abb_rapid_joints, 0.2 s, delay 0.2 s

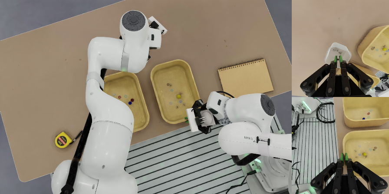R joints 61 -29 -13 -171 64 167 -100, 270 -112 65, 12 58 -81, 99 -5 11, 5. L joints -49 36 19 -81 -12 115 37, 586 -5 70, 0 1 -100, -91 -41 0, 7. Camera 258 66 1251, 13 -4 -99, -33 -94 0
T_ROB_R: MoveAbsJ [60.9,-28.8,-13.2,-170.6,64.1,167.3,-100.4], vmax, fine, tool0;
T_ROB_R: g_MoveTo 5.0;
T_ROB_L: MoveAbsJ [-49.0,36.4,19.2,-80.7,-12.0,115.0,37.1], vmax, fine, tool0;
T_ROB_L: g_MoveTo 6.9;

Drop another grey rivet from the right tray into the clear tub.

T_ROB_R: g_MoveTo 0.1;
T_ROB_L: MoveAbsJ [-48.2,37.0,18.5,-80.5,-12.4,115.7,38.8], vmax, fine, tool0;
T_ROB_L: g_MoveTo 0.5;
